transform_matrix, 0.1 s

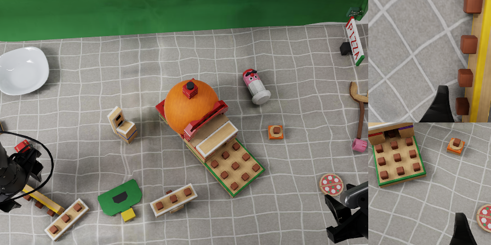R 244 -250 171, 66 24 -71, 34 -94 0, 39. L 328 354 54, -2 0 -100, 81 -59 -1, 58. Camera 94 41 929, 38 -3 -92, -7 -100 0
right matrix: 0.668 0.343 0.660 0.244 0.243 -0.939 0.241 -0.250 0.703 -0.001 -0.711 0.171; gripper: 0.039
left matrix: 0.586 0.810 -0.019 0.328 0.810 -0.587 -0.001 0.354 -0.012 -0.014 -1.000 0.054; gripper: 0.058

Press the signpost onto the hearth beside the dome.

right matrix: 0.668 0.344 0.660 0.244 0.244 -0.939 0.242 -0.250 0.703 0.000 -0.711 0.171; gripper: 0.040
left matrix: 0.586 0.810 -0.019 0.328 0.810 -0.586 0.000 0.355 -0.012 -0.015 -1.000 0.042
